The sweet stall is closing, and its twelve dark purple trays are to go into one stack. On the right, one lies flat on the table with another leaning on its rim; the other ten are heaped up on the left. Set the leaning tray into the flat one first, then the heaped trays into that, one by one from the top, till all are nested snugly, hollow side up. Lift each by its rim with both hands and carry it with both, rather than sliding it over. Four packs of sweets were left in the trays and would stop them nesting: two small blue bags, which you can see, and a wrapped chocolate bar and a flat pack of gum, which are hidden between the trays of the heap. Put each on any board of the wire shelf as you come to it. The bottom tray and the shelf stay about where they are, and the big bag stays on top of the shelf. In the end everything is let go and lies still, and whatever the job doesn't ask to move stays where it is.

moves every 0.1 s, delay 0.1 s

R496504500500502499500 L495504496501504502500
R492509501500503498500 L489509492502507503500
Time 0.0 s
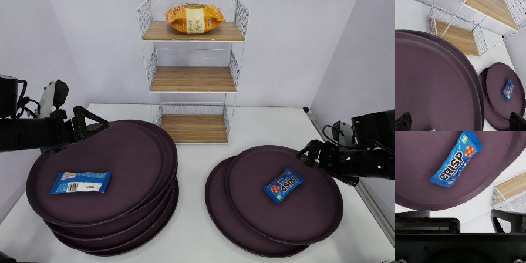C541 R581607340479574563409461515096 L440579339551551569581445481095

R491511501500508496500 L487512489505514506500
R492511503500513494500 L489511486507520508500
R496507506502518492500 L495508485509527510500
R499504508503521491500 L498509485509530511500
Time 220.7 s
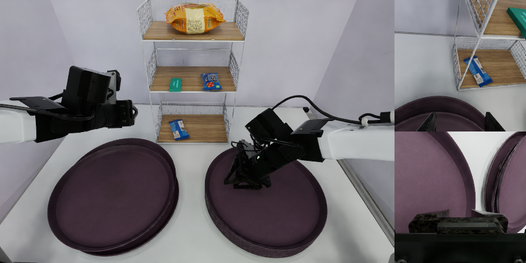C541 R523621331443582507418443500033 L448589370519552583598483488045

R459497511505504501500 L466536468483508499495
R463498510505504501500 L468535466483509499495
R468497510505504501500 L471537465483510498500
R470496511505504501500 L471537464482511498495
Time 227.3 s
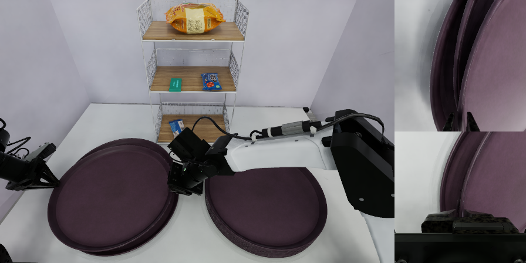C541 R482635335447583516415447499012 L396630334549585519587450501011

R500497501500500501490 L499500499500500500490
R500500501500501500494 L500502499500500500495
R498502501500501500494 L501504499
R498502501500501500494 L501504499
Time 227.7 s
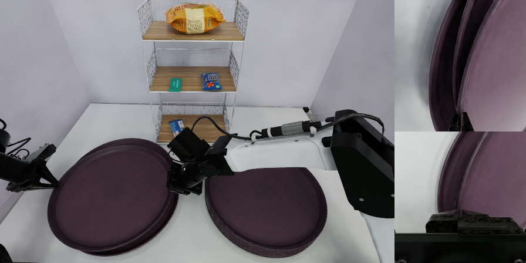C541 R481634335447583516416446499007 L397631334550585518586449503004

R498502501 L502504498
R498501501 L502504498
R498502501 L502504498
R498501501 L502504498
R498501501 L502504498
R498501501 L502504498
R498501501 L502504498
R499494500 L501495499
R500487499500500500494 L500486499500500500496
R503478499 L502478500
R505471498 L504470503501501500496
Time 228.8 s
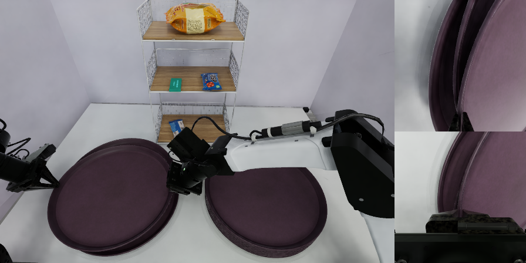C541 R481634335447583516416446499007 L397631334550585518586449503004

R518466498500502500494 L517465506501503500496
R532462498501504500494 L531461509502504500496
R538462498501504500494 L536464509503504499496
R545464498501504500494 L543467509504504497496
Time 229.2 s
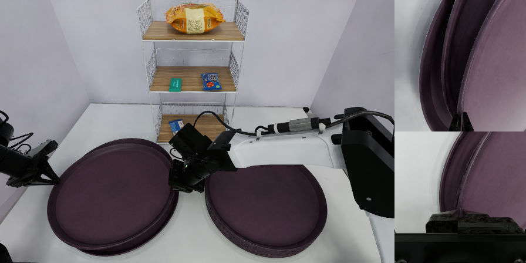C541 R485630334448584515415447500007 L400626335548587515587451504004

R545469499502504501494 L545470509504503497496
R549472501502503501494 L549472511505503497496
R539475501502502502494 L540474510505502497496
R538477503503502502494 L540475511506502497496
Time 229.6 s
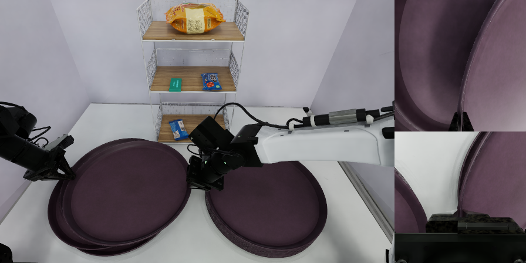C541 R497625332450585515414449504007 L413622336549586512587451501004

R539479503503502502494 L541476511506502497496
R546479502503502503494 L548476512506502497496
R538480504504502503494 L541475512506502497496
R539480504505502503494 L541474512507502497496
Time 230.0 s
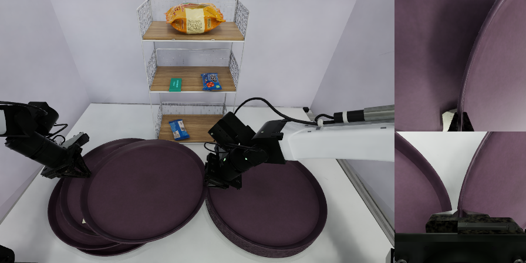C541 R509622332451586515414450506007 L424621336549586510587450501004

R539480505505501503494 L542475513507502497496
R546481505505501503494 L549476511507502497496
R538481505505501503494 L541476511507501497496
R539482505505501503494 L541477511507501497496
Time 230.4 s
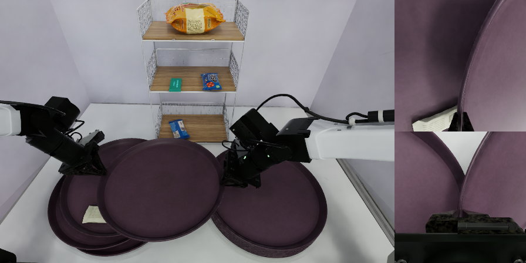C541 R521620332451586515414450506007 L436619337550586510587450500004

R540484504505501503494 L543479510506502497496
R547485504504501503494 L549480510506502497496
R540486503504502502494 L542481511506502496496
R540487503504501502494 L543483510506502496496
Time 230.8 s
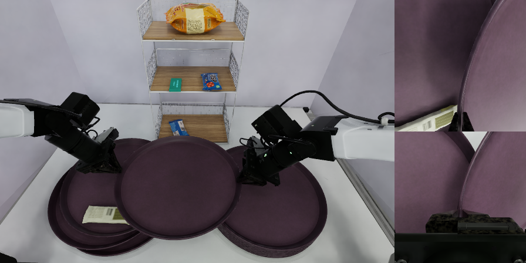C541 R532618332451586516414450506007 L447617338550586511587450500004

R542490502504501502494 L545485508506502497496
R549492502503501502494 L552485507505501497496
R541491501503501502494 L544485508506501497496
R540491502504501502494 L543485507506501497496
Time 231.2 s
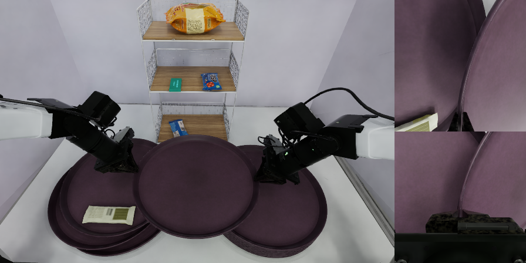C541 R544617333451586516414450506007 L459616338550586511586450500004

R541493501504500502494 L543486506506501497496
R548495501503500502494 L550487505505501497496
R540494500503500502494 L543487505505501497496
R540495499503499501494 L543487504505501497496
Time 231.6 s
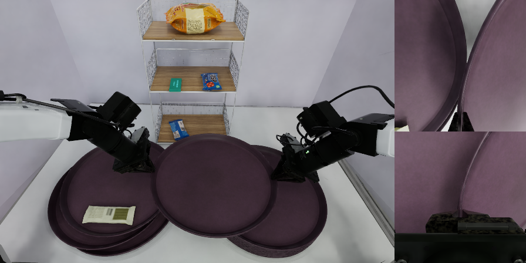C541 R556616334451585516414449506007 L471616338551585512586449501004

R541497498503499501494 L543488502505501498495
R546498497503499501494 L549488501504501498495
R550500497503498500494 L552490500504501498495
R550501496503498500494 L552491498504500498496
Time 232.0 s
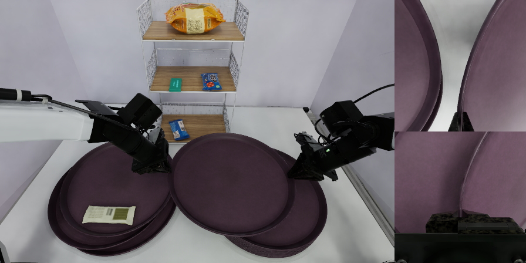C541 R568616335450585516414449505007 L483616338551585514586449501004

R536500496502497500494 L539490498504500498495
R532501497502497500494 L535491498504500498495
R531503498502497500494 L533492499503500498496
R532504500502497500494 L535492500504500498495
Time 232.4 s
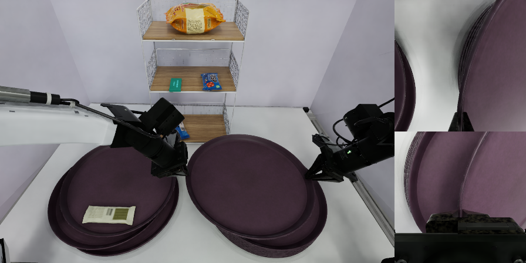C541 R580617335450585516414449504007 L495617336551585515586448503004

R533503501503496500494 L536493501504500498495
R528503502503496500494 L530494501505499498495
R525503504504496500494 L528493502505499498495
R517499503504497500494 L520490503505500498496
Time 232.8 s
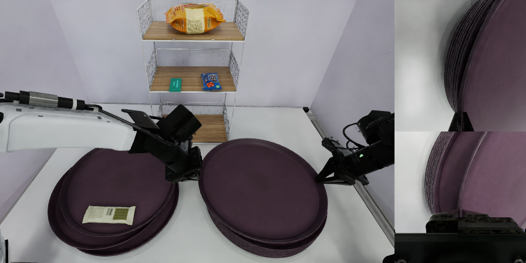C541 R589621335449585514415448503006 L504620335550585515586449505004

R511501503504497500494 L515493505505501498495
R507502503504498499494 L510495506505501497495
R506505504504498499494 L509497506506501497495
R506504503504498499494 L509496506506501497495
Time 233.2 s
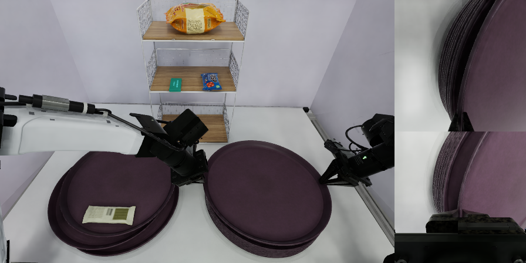C541 R591623335448585513415448502006 L506622334550586515586449506004

R505505502504499499494 L508497505505501497495
R505506500503499500494 L508498505505502498496
R504508499503499500494 L507500504505502498496
R503511499 L507502504504502498496
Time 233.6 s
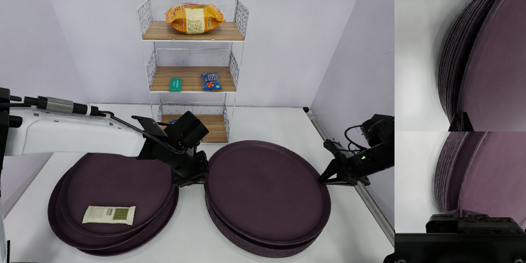C541 R592624336448584514415448500006 L507624335550585516586449506004

R502511497 L506502503504502498495
R502508497 L506499502504502498495
R502505496 L506497503504502498495
R502503497 L506494503504502498495
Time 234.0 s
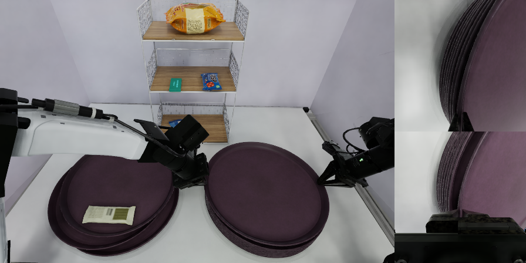C541 R592626337448584514415448500006 L507626335550585517586449506004

R502503496 L506494502504502498495
R502503496 L506494502504502498496
R502503496 L505494502504502498495
R502502496 L505493503504502498495
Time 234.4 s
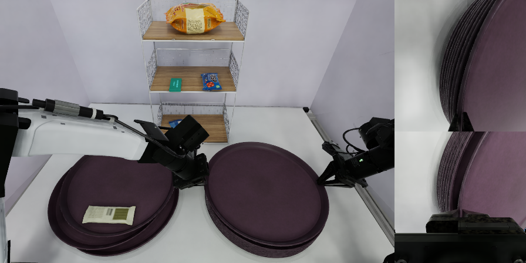C541 R592627337448584514415448499006 L507626335549585517586449506004

R502500497 L505493503503502498495
R502499498 L505493504503502497496
R501498498 L504493504503502498495
R501498499 L504493503503502498496
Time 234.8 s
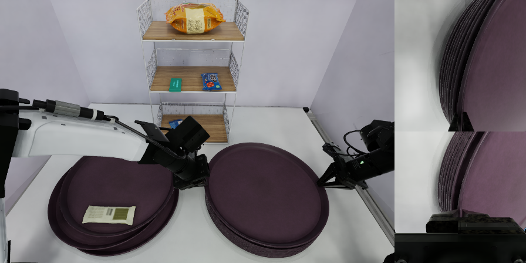C541 R592627336447584515415447499006 L507626335550585518586449505004

R500499498 L503494503502502498496
L503494502
R500501498 L502495502
R499501498 L502495502
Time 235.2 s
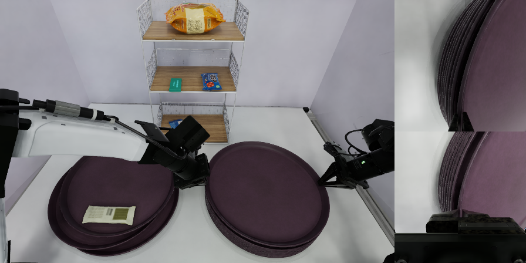C541 R593627336448584516415447498006 L508626335550585518586448504004

R499501498 L502495502
R499501498 L502495501
L502495501
L502495501
L502496501
L502496500
L503496499
L502496500
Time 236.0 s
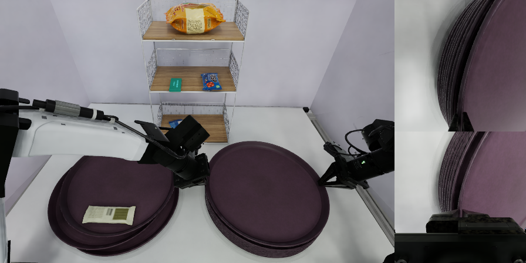C541 R593627336448584516415447498006 L508626335550584519586448503004

L502496500
L502496501
R503499500500500499514 L500495500500500499514
R505498500500500499510 L498494500500500499512
R507496500500500500523 L495493500500499499524
R504492501500500503513 L490496499498495500513
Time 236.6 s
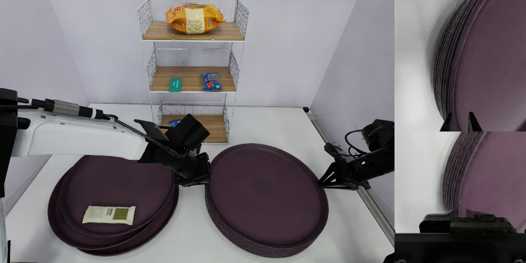C541 R594628336451586516413451498018 L509624336553583519585447497018

R504488502500500504514 L486498498496493502513
R503483503501500504505 L482501497494492503505
R500482505502499504500 L481497496493493504500
R499482506502499504500 L480491496493494505500
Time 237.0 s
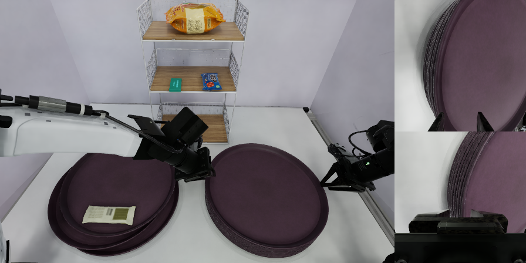C541 R597627335452586514413451500033 L510618336557580520582444492032

R497484506502499504500 L470495494497500506500
R497484506503500504500 L461500493502505506500
R497484507503500504500 L448513489505510506508
R497483507503500504500 L440527485506513507508
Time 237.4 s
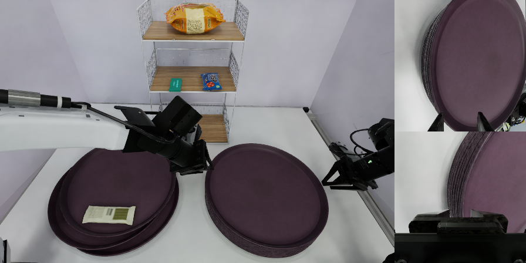C541 R597626334451586514413451499033 L506610335560577521580443481034

R497483507503500504500 L440534485507514507512
R497482508503500504500 L444535486507514506507
R497484507503500504500 L456530489505511504505
R497483507503500504500 L457528489504510503507
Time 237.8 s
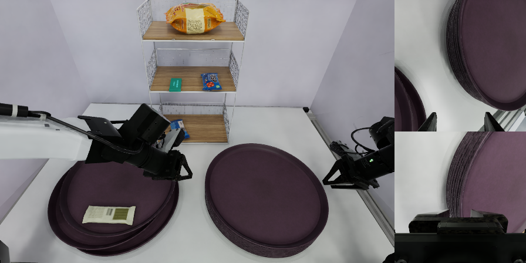C541 R597624334451586513413451499033 L491614332561577520576450460046

R497484507503500504500 L455528488504510503507
R497483507503500504500 L453531486502509504505
R497483508503500504500 L450531484502509504508
R497483508503500504500 L451530483502510504507
